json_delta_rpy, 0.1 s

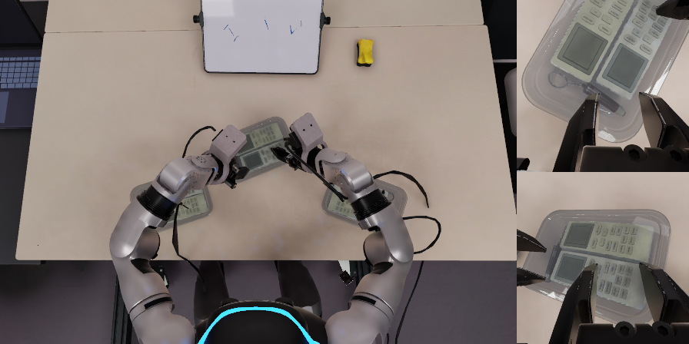R 382 -54 52, 48 62 -62, 59 -75 -29, 35. L 339 40 48, 26 -44 -86, -66 -73 17, 36. Camera 153 -13 846, 21 1 -98, -2 -100 -2

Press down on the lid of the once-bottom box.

{"right": {"position": {"x": 0.3, "y": 0.6, "z": 0.7}, "grip": 0.42}, "left": {"grip": 0.42}}
